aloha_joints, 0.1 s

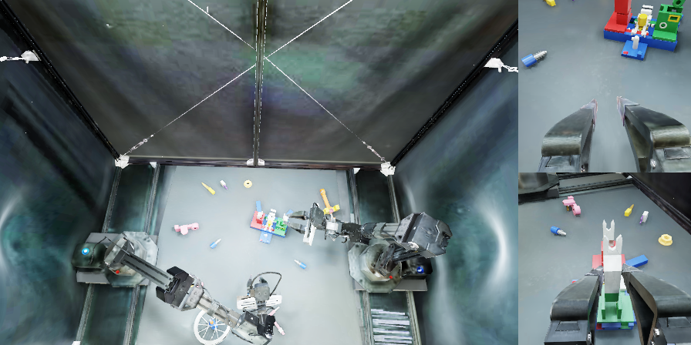R joints -32 -4 68 -21 -51 10, 140 -122 136, 25 93 -26, 97 -26 -1, 16. L joints -26 57 -41 51 111 -121, -60 -9 77, 88 15 -45, 14 -99 -6, 20. Camera -202 5 1269, 43 -2 -90, 2 -100 3
[-0.447, 1.001, -0.715, 0.887, 1.938, -2.106, 0.33, -0.564, -0.072, 1.189, -0.363, -0.888, 0.173, 0.27]

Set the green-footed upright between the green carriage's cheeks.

[-0.447, 1.001, -0.714, 0.887, 1.938, -2.106, 0.34, -0.546, -0.050, 1.194, -0.319, -0.902, 0.134, 0.00]
